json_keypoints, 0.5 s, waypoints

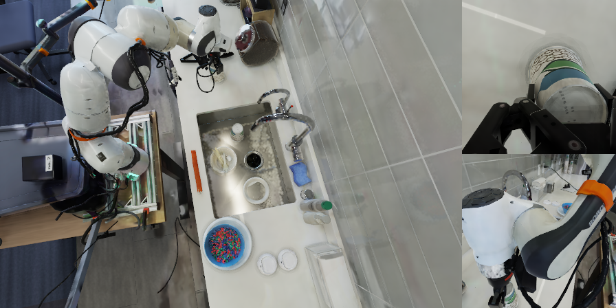R 467 428 256, 1 0 -100, -35 94 0, 68. Camera 433 -297 1244, 4 24 -97, 99 -16 0
{"arm": {"points": [464.9, 428.2, 376.2, 481.8, 387.0, 256.3, 451.2, 469.8, 256.0]}}

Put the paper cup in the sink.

{"arm": {"points": [454.2, 241.8, 403.5, 466.6, 199.5, 283.6, 441.1, 283.2, 283.4]}}
